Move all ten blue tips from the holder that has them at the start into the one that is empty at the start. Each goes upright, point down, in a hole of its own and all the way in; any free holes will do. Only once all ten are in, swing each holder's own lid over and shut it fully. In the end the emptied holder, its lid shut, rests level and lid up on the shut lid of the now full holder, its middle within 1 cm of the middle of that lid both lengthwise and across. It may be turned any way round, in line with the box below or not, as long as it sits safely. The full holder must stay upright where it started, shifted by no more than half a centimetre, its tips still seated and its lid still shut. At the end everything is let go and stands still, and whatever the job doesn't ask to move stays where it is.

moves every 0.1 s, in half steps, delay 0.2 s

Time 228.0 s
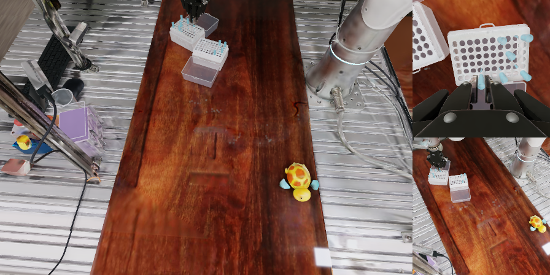C563 R487654452499600500575501433009e573488415

R501510502499500498514
R503506501499500498508
R498500501500500500508
R496500501
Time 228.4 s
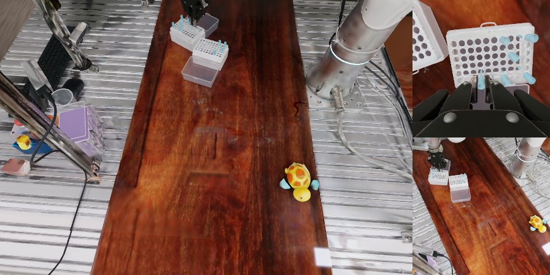C563 R487655452500600500575500433020e572489415

R496488501
R496478501
R496470501
R496468501
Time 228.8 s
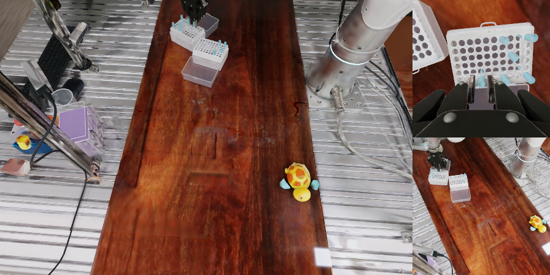C563 R487654452501600500575499433017e573488415

R499480503
R499490503
hold
hold
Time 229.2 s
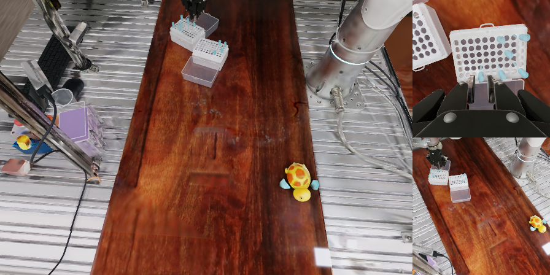C563 R487650452500600500575500433017e576487414

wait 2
R512498482500492500500e512494493
R543496435498470501500e543480478
R584498387498448501500e578468462
R620504364499436498500e602464453
R633512380501438497500e600470454
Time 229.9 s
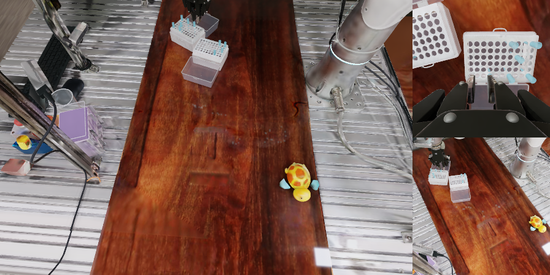C563 R492648443498600499586501449017e583484411

R605514423503458497500e573482467
R560512467503484497500e535492486
R522506491
R504502499
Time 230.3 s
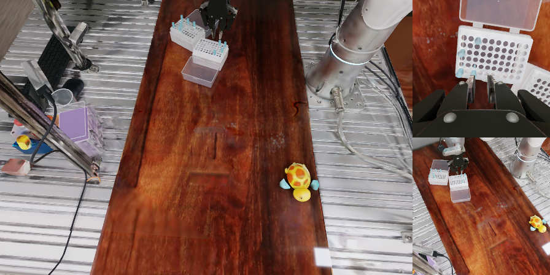C563 R509650427499600500597501477017e596480405

hold
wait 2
R502506499
R506512500499500498500
R508522499
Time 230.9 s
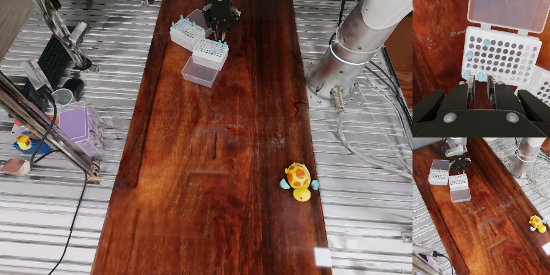C563 R511650426499600500597501477017e596480405

R504528500
R504526500
R504524500
R502518499
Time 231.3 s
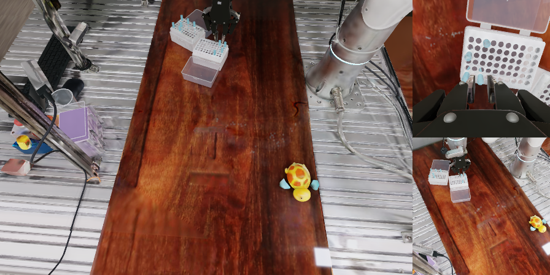C563 R511654427500600500597500477017e593480406

R502514499
R502508499500500500483
R500504500500500500483
R502502499500500500485
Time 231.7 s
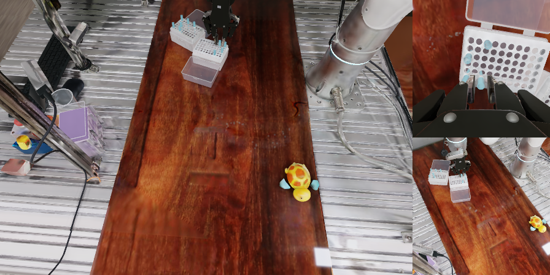C563 R511656426500600500597500477015e591481407

R500502500500500500492
R498500501500500500492
R497496499500500500492
R496490500
R494484500
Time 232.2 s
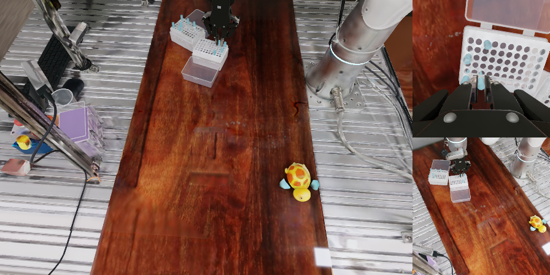C563 R511656427500600500597500477009e591481407

R492476501
R492472501
R492468501
R492466501
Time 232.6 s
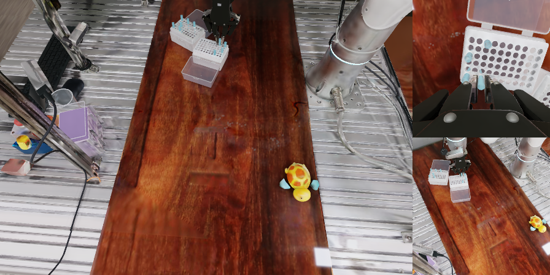C563 R511653426500600500597500477009e594480405

R492466501
R492466501
R492466501
R492466501
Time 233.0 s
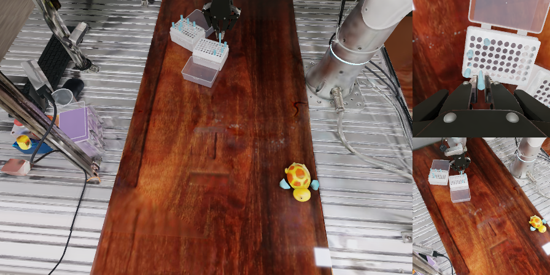C563 R511648426500600500597500477009e598479404

R496472500
R498478501
R500486500
R498494501
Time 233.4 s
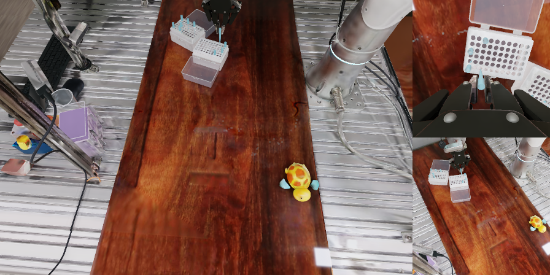C563 R511642426500600500597500477009e603479402

R497498499
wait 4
R483496505500506500492e487502505
R443494519498522501492e455506518
R396492537498538501492e416514532
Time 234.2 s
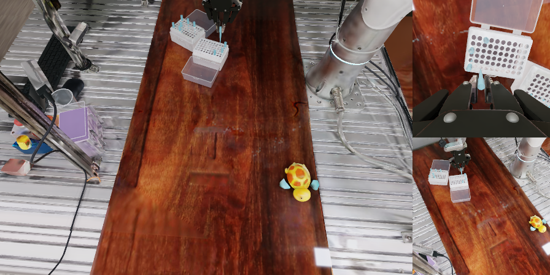C563 R511642426500600500597500476009e603479402

R363494557498550501492e389522540
R355496569501552502492e382530539
R372500573503544501492e397532533
R411502553503528501492e428526520
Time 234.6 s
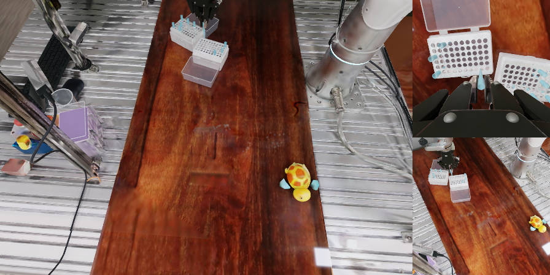C563 R493641433500600499586499449009e590481407

R455500527501512502492e465514510
R486498508
hold
hold
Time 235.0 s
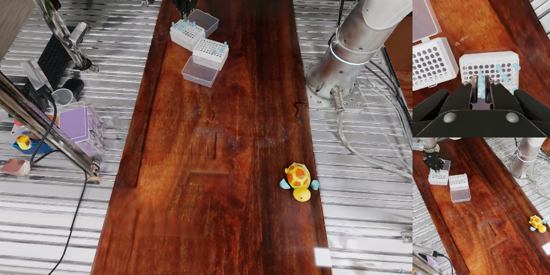C563 R479641442499600500576501435009e577485411

hold
R501508502
R503514501
R502518499
R504518499
R504518499
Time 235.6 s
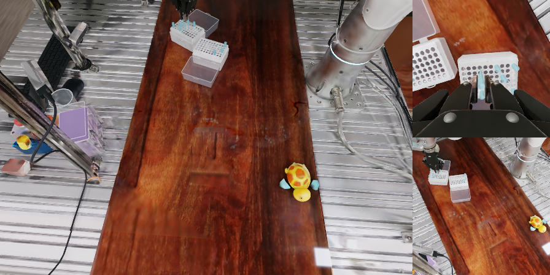C563 R478643442499600500576501435009e576486411

R504518500
R504522500
R506524500
R506526500
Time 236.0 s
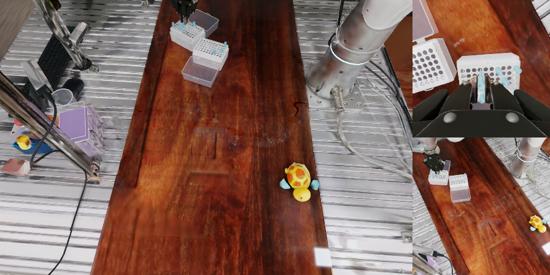C563 R478645442499600500576501435009e575486411

R506526500
R504528500
R504526499
R506518498
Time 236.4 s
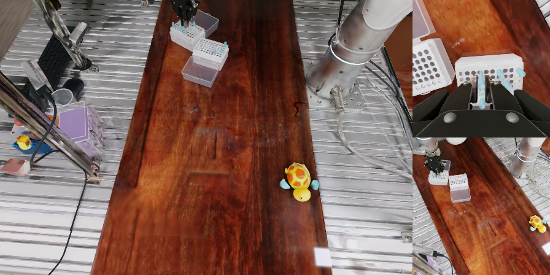C563 R479650442499600500576501435009e572488412

R504516499
R503518501
R504516500
R504516500
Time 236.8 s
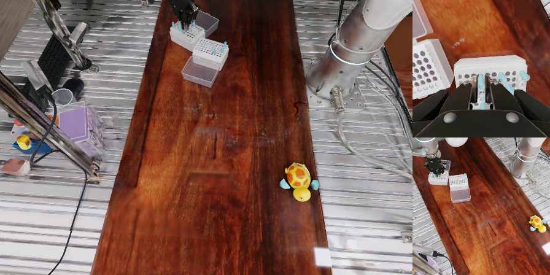C563 R479653442499600500576501435009e570489413

R500514500
R502510499499500498514
R502504499500500500508
R498500501500500500508
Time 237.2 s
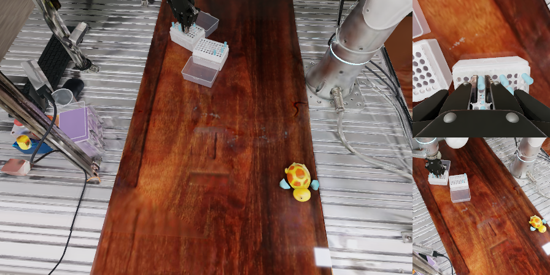C563 R479655442500600500576500435009e569489413

R498500501
R498490501
R496478501
R496470500
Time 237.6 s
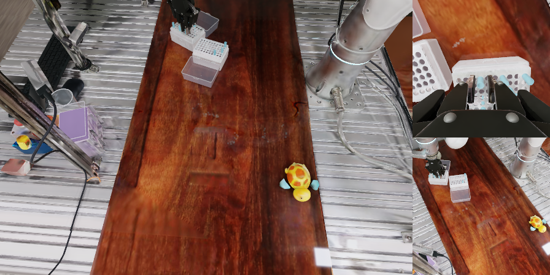C563 R479655442500600500576500435017e569489413

R496466500
R498478501
R498490501
hold
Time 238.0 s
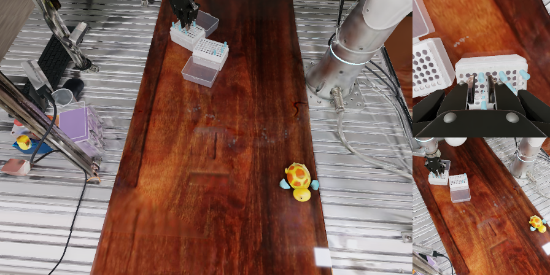C563 R479650442500600500576500435017e571488413

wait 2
R515498490500494500500e516492496
R554494463498478501500e546478486
R605494434498462501500e586464472
R650498418500452500500e616458462
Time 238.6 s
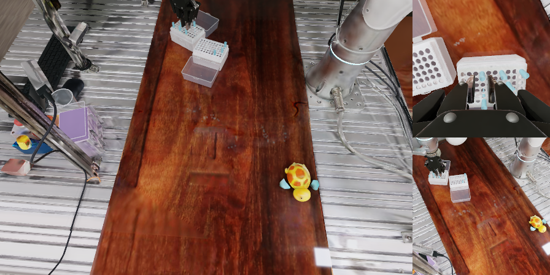C563 R482649440499600499580500441017e577486411

R675510421501450497500e625464456
R667518439502458495500e611474460
R624518465502474495500e575486472
R563512485501488497500e536494488
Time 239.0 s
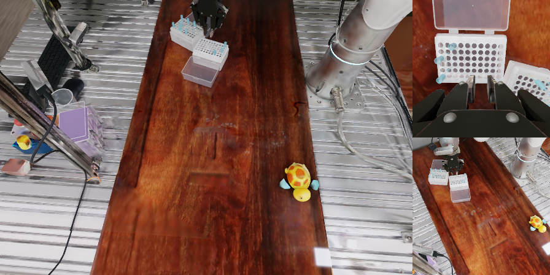C563 R508649426498600499595501470017e594480405

R523504497
R504500499
hold
hold
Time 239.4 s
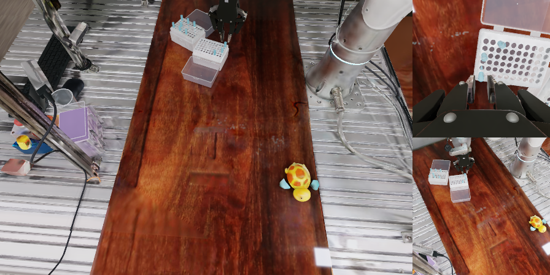C563 R516650424500600500597500475017e601479403

hold
R503508501
R506514500499500498500
R508522499
R504528500
R504526500
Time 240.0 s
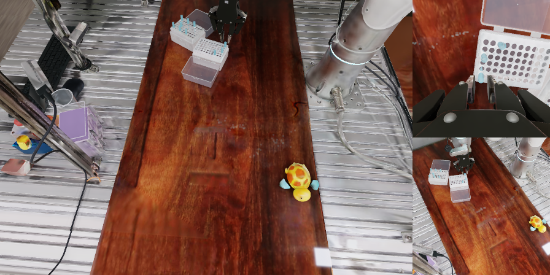C563 R516651424500600500597500475017e599479403

R506526500
R503518501
R502514499
R500508500500500500483
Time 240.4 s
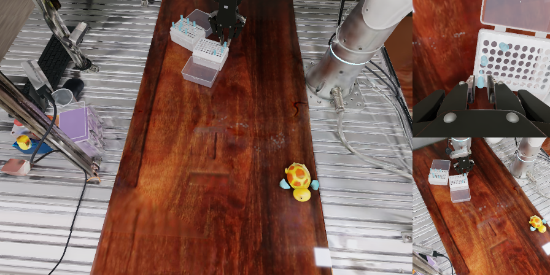C563 R516656424500600500597500475017e595480405

R500504500500500500483
R503502501500500500485
R500502500500500500492
R498500501500500500492
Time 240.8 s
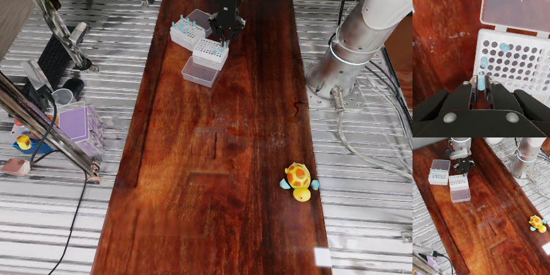C563 R516656424500600500597500475009e594480405

R496496501500500500492
R496490500
R494484500
R492478501
R492474501501500504492
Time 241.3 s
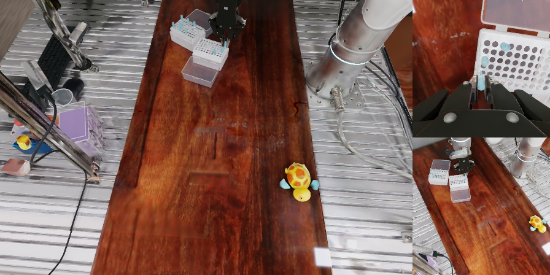C563 R516655424500600499597500475009e596480404

R492468501
R496468500
R494468502
R492466501
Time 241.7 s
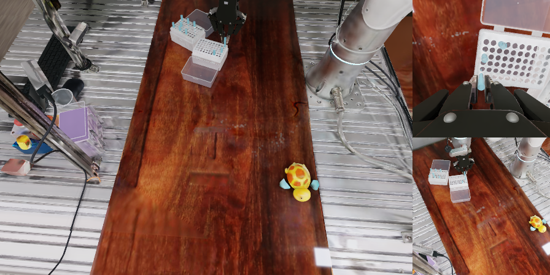C563 R516650424500600500597500475009e601479402

R492466501
R494466500
R496472501
R498476501500500500492
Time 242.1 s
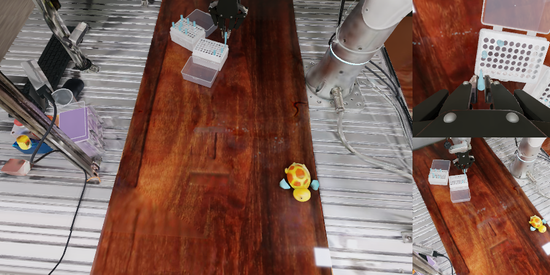C563 R516645424499600500597501475009e606478401

R498486501
R494492500
R496498500
hold
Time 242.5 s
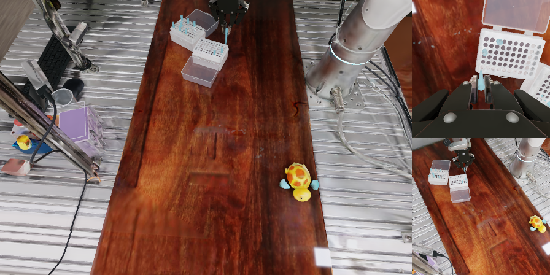C563 R516642424500600500597500475009e609478399

hold
R478496509500508500492e481500507
R430492535498528501492e439504525
R376492571498548501492e390514542
R347496607498560501492e362526553
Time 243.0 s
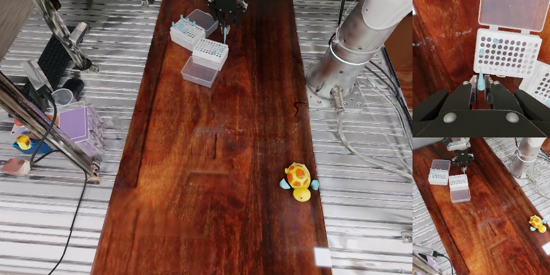C563 R512641426500600500594500466009e603479402

R354500619501558502492e367534551
R393502594503540501492e406528535
R446500548503516501492e455516518
R479498513
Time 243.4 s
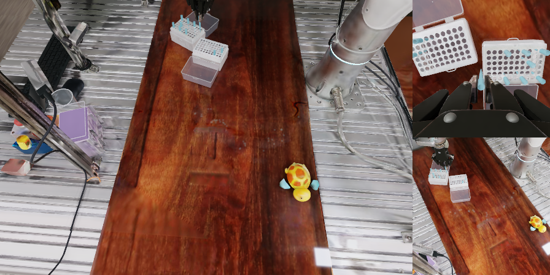C563 R490642443500600499577499436009e586482409

R496500501
hold
hold
hold
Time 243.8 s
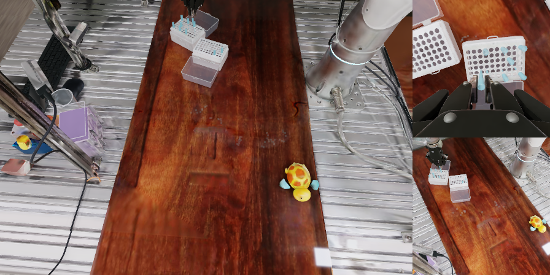C563 R486641446500600500574500433009e581484410

hold
R500508500
R502514499
R504516499
R506518498
R504518500
R506518500
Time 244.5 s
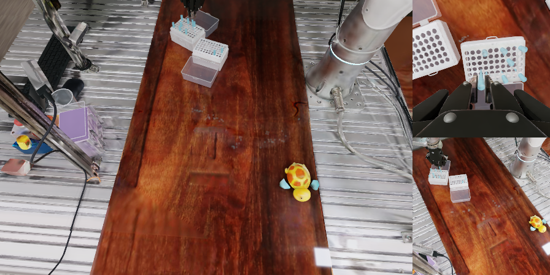C563 R485643447499600500574501433009e580485411

R506520498
R506524498
R506526498
R506528498
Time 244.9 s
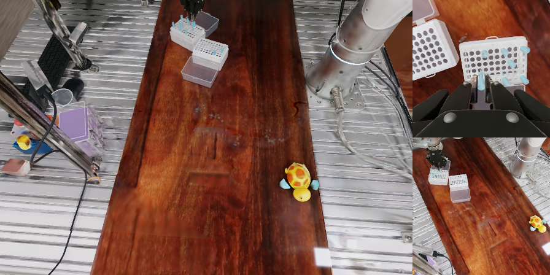C563 R485647447499600500574501433009e577485412

R506526498
R506526498
R506518498
R504518499
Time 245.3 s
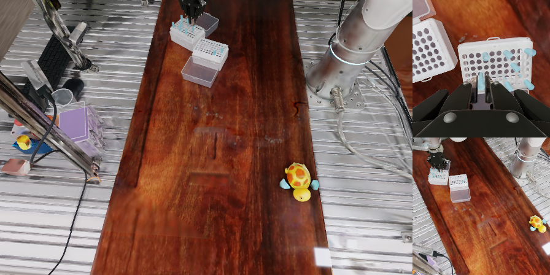C563 R485651447499600500574501433009e575487412

R502516499
R504516499
R504514499
R502514499
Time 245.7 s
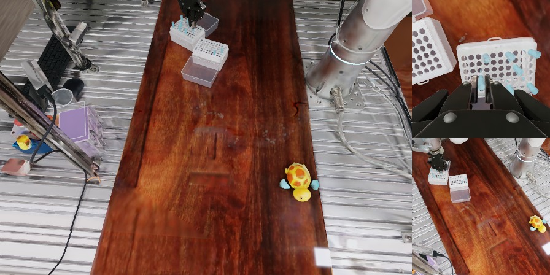C563 R485654447499600500574500433009e573488413

R502510499500500500514
R502506499500500500507
R502502499500500500508
hold
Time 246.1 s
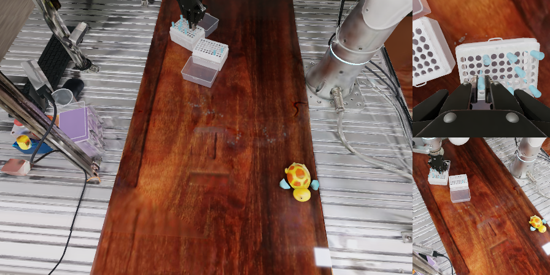C563 R485655447499600500574501433020e572488413

R500490500
R499478498
R497470499
R496466500
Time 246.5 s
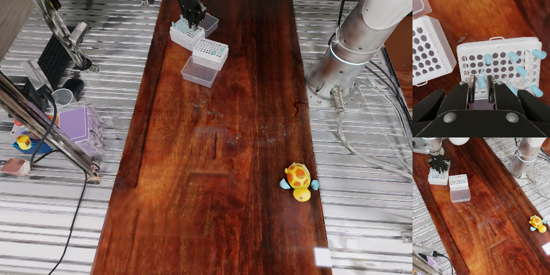C563 R486654447500600500574500433016e573488413

R497478499
R496488500
R497496499
hold
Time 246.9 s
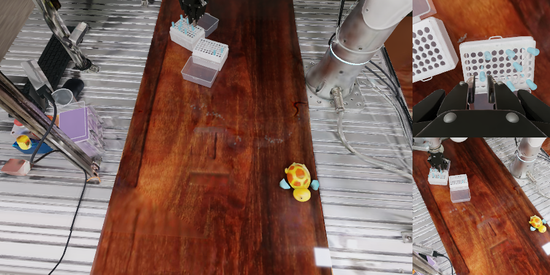C563 R486651447500600500574501433016e576486412

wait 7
R508498477500490500500e509496494
R533496422498470501500e535484480
R568498363497446499500e568472464
R601504332499434498500e586468457
R614510353501438497500e588474461
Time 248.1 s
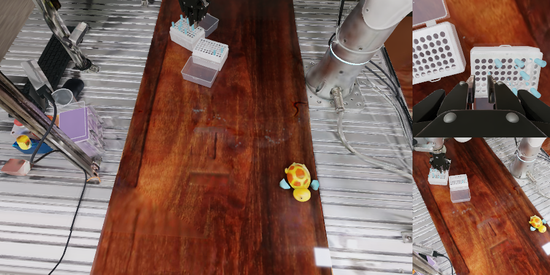C563 R488649438498600500583501444016e580484410

R598514405503456497500e564484472
R557512460503482497500e530494488
R522508491
R504502500
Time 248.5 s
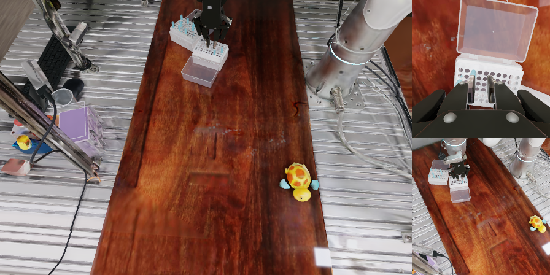C563 R504649415499600500597501476016e593480404

hold
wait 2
R504508500
R506514500499500498500
R508524499
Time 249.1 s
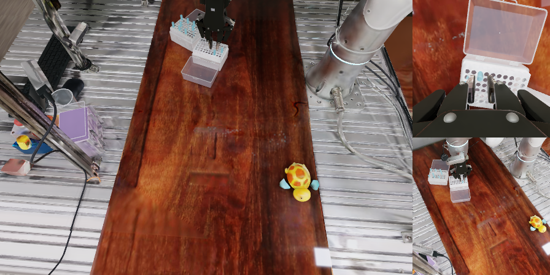C563 R505650414499600500597501477016e594480404

R506528500
R507528501
R506526500
R504520500
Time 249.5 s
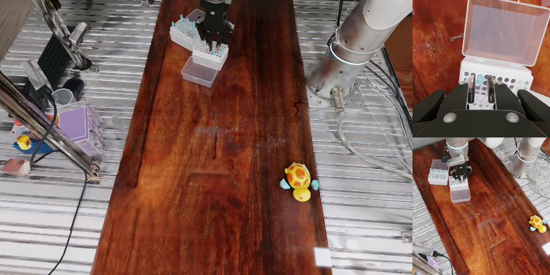C563 R506654414499600500597501477016e591481404

R502514499
R502508499500500500484
R502504499500500500484
R502504499500500500485
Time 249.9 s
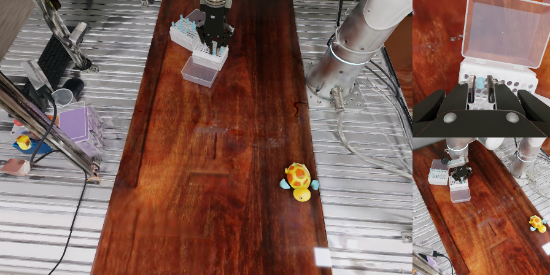C563 R506656414499600500597500477015e588481405

R500504500500500500492
R500500500500498500492
R499498498500498500492
R497492499
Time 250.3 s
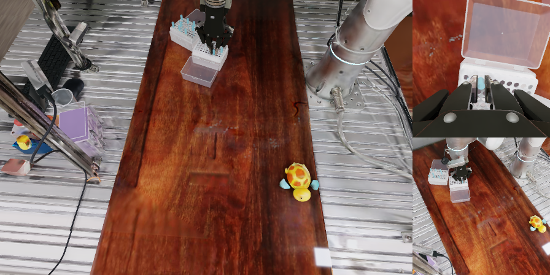C563 R505656414499600500597501477009e588481405

R497486499
R493478499
R493474499
R491470499
